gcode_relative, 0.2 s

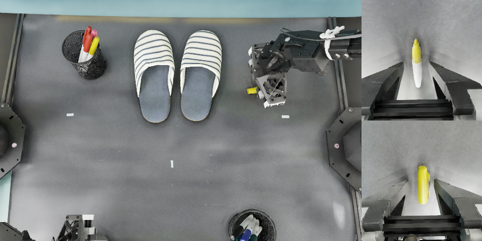R 158 -213 12, 0 0 -100, -98 -22 0, 32. L -236 158 13, 2 -43 -90, 100 3 0, 31. Camera -159 -21 784, 28 1 -96, 2 -100 -1

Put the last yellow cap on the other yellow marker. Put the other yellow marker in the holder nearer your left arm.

T1 G91 G1 X0.0 Y0.0 Z0.0 A0.1 B-0.2 C0.0 S0.0
T2 G91 G1 X-0.5 Y-0.2 Z0.4 A0.0 B-0.1 C-0.1 S0.0
